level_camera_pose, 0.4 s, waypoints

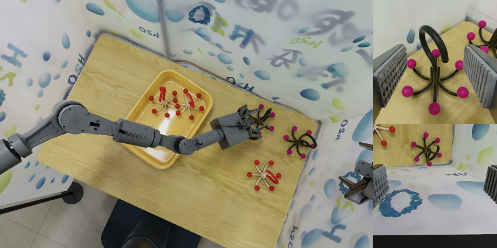R 395 575 2, 10 95 29, 41 -30 86, 81. L 255 828 153, 78 52 34, 39 0 -92, 53. Camera 969, 0 99 16, 100 0 0
R599644251510595529541470586081 L564707288578552534539500408053

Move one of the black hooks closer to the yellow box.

L568710290578553534540500408055
